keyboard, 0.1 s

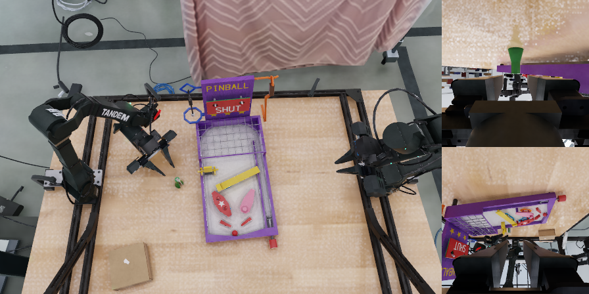R 300 778 313, -72 70 -1, 1 -1 -100, 21. L -187 941 372, 65 42 -63, 70 0 71, 35. Camera 997, -2 90 43, 100 2 0

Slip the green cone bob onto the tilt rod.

R> x1 L> d4 f2 s5
